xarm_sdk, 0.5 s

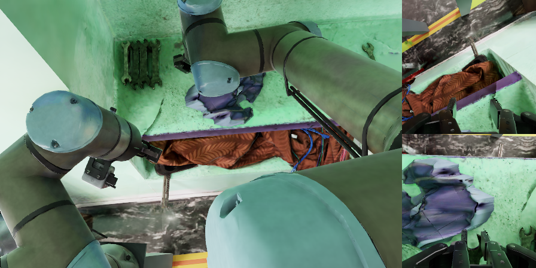R 514 31 113, 17 3 -98, -14 99 0, 21. L 281 152 153, 24 -10 -97, 37 93 0, 50. Camera 73 1 759, 38 3 -93, 4 -100 -1
right.set_servo_cartesian([513.9, 30.9, 112.5, 179.8, 9.9, -171.9])
right.set_gripper_position(202)
left.set_servo_cartesian([281.2, 151.7, 153.1, -180.0, 14.7, 158.0])
left.set_gripper_position(482)

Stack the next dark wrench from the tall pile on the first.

right.set_servo_cartesian([520.6, -128.8, 112.1, 180.0, 11.2, -171.8])
right.set_gripper_position(0)
left.set_servo_cartesian([281.2, 151.8, 153.1, -180.0, 14.6, 158.1])
left.set_gripper_position(484)
